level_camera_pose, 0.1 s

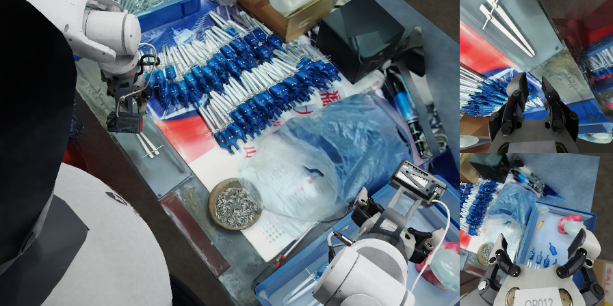R 274 729 275, 47 58 66, 80 3 -60, 126. L -217 905 597, 1 100 -1, -100 1 5, 25. Camera 949, 0 88 47, 100 0 0
R569682319547558566580503440126 L446726399501600499400501505025

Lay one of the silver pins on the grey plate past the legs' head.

L444726403500600500402500520025
